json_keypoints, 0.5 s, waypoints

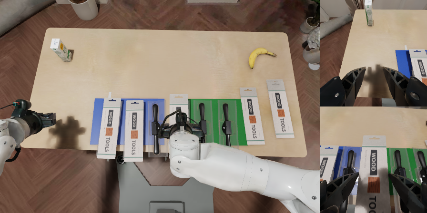R 451 -19 92, 50 1 -86, 6 -100 2, 73. L 450 470 140, 50 3 -86, 6 -100 0, 42. Camera 293 32 854, 29 3 -96, 7 -100 -1
{"right": {"points": [390.5, -20.5, 196.0, 448.1, 27.7, 91.3, 454.0, -65.5, 93.3]}, "left": {"points": [389.6, 466.9, 243.6, 451.9, 439.4, 140.1, 448.0, 501.3, 139.9]}}

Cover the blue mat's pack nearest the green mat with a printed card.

{"right": {"points": [389.0, -15.4, 194.4, 446.6, 29.4, 89.6, 451.9, -57.2, 91.5]}, "left": {"points": [389.5, 466.9, 243.6, 451.8, 439.4, 140.0, 447.9, 501.6, 139.9]}}
